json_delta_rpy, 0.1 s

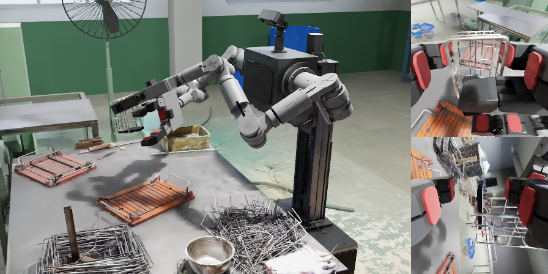R 603 -14 273, 71 70 -7, 20 -10 97, 106. L 662 -83 356, 65 -61 -45, -71 -71 -6, 64. Camera 949 1676 859, -32 -88 -34, -94 34 0

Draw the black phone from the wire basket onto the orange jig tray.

{"right": {"position": {"x": 3.6, "y": 3.5, "z": 1.8}, "rotation": {"roll": 0.1, "pitch": 0.2, "yaw": 0.0}, "grip": 0.64}, "left": {"grip": 0.50}}
